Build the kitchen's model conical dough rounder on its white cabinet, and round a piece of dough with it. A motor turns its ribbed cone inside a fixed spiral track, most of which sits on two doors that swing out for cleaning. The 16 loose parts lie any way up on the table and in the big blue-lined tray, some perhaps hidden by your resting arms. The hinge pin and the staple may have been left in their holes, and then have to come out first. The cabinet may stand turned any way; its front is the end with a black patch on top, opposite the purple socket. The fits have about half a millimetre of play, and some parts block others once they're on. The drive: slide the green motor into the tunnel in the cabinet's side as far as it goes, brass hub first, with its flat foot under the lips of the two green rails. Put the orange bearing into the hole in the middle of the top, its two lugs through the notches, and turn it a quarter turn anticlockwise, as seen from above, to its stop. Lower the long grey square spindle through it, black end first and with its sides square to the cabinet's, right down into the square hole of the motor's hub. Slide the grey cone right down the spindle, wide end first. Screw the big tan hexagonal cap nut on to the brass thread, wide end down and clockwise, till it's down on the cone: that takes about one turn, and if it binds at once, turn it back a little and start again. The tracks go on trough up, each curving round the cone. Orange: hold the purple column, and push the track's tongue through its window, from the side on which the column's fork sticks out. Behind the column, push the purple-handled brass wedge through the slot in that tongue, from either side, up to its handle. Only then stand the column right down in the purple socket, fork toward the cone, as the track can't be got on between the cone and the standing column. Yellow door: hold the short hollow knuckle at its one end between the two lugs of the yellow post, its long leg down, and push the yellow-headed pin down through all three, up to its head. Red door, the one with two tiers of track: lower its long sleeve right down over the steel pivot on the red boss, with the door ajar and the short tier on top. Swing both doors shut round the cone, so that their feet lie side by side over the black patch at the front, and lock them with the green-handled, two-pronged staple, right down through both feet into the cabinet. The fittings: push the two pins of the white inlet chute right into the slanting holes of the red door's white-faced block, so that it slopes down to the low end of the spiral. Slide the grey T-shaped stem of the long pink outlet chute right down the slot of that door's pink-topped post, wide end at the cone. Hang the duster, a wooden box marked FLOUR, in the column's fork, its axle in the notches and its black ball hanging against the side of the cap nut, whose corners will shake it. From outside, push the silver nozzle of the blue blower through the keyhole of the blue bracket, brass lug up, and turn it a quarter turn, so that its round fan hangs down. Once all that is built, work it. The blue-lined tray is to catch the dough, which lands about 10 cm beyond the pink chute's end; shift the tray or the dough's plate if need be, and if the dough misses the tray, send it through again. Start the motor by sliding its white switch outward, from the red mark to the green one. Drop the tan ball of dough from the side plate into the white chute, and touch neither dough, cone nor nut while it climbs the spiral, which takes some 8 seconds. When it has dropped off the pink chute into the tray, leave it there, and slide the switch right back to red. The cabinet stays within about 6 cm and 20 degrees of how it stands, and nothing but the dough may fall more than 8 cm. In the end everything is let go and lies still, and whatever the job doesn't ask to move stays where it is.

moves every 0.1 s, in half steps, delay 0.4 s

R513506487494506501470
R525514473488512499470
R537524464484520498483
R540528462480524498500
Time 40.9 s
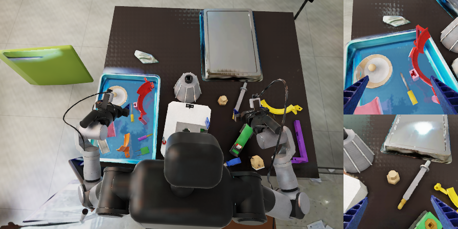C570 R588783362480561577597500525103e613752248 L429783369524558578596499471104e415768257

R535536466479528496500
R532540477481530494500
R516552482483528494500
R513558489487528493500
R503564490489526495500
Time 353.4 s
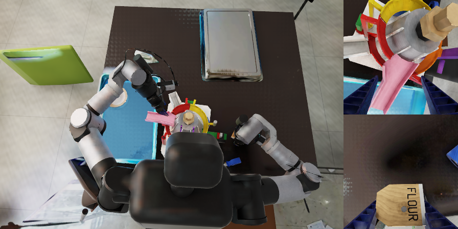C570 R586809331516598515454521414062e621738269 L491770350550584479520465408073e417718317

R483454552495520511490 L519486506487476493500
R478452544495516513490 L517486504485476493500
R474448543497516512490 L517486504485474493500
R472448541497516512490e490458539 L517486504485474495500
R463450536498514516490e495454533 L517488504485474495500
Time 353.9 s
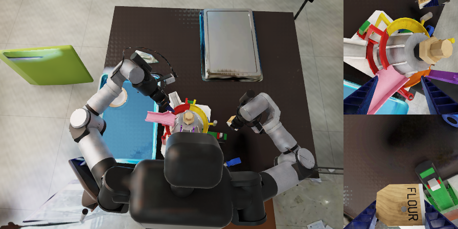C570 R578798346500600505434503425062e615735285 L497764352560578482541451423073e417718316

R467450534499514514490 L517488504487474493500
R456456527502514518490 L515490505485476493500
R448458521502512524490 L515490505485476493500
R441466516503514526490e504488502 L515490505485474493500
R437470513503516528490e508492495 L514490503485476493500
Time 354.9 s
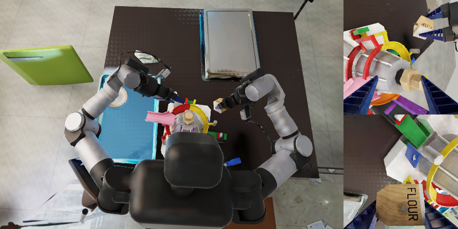C570 R556777360467594506421476444062e611727296 L505758355574567495561430464073e412720313

R436484501507514529490 L509498505483478494500
R464488500504508516490 L504502502492488497500
R470490501503508514490 L502502502492488497500
R464484506504510518490 L504500504487484495500
R464488502504508516490 L502502504490486497500
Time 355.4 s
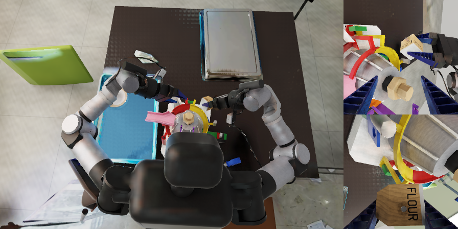C570 R537772361442579519424454454062e612736290 L508755358579562503562422493073e409720311

R474490505503506512490 L502502504487484495500
R478492502503504510490 L503502506483478494500e491512491
R488494501502504504490 L502504502490488497500
R490494501500502504490 L502502500492490497500
R488494503501502506490 L500502502488486497500
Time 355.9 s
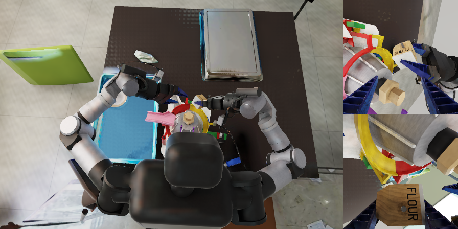C570 R528769361433569526428445458062e611741286 L510755359581559508558419509073e407721309

R488494503501504506490 L500506500490486497500
R494496501 L500504500496492498500
R494496501502502504490 L500506498494494499500
R490494503 L500504500490490499500
R488494501500502504490 L498506500490488499500
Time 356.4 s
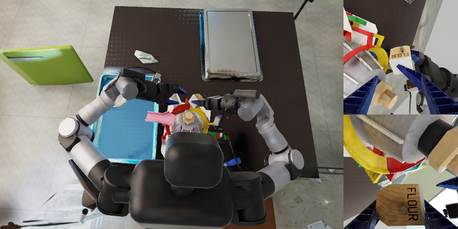C570 R524767362430565529429442459062e610744286 L510755360581556513552419527073e406722308

R488494503500502504490 L498504500492490497500
R494498501 L500504498496496498500
L500504498
hold
hold
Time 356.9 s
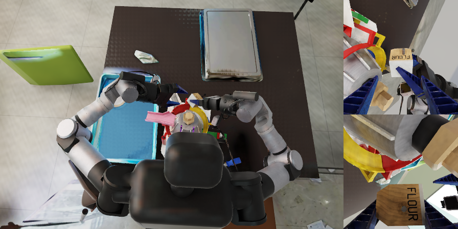C570 R522766362429563531430441460062e609745285 L510755360581556516548420536073e404722307

L508506503
L517510506
L523512510498500502500
L526512513
L523514510
L519516506
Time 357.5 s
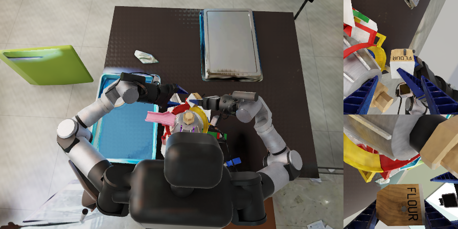C570 R522766362428562531431440460062e609745285 L511757360581556516547420539073e405722307

L517512504
L513510505
L511508505
L504504504
L504504502
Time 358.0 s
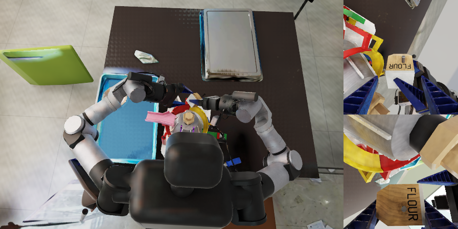C570 R522766362428562531431440460062e609745285 L517760362581557516547421539073e409724310

L508506503
L510508503
L508506503
L504504504500500500460
L500500502500500500460
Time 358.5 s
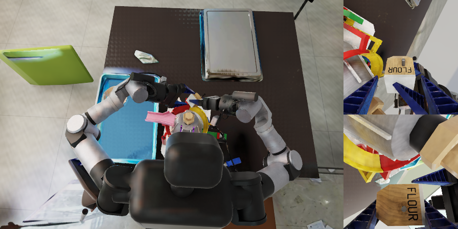C570 R522766362428562531431440460062e609745285 L519761362581557516547421539073e411725311

L500500502500500500460
L500500500500500500460
L500500500500500500460
L500500500500500500460
hold
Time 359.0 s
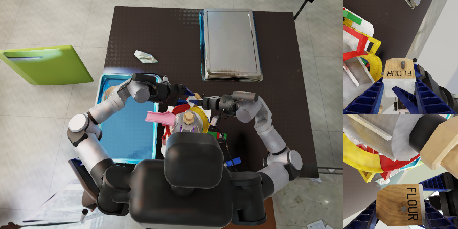C570 R522766362428562531431440460062e609745285 L521762363581556516547421539048e412726312

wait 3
R500500500500500500520
R500500500500500500520
R500500500500500500516
hold
hold
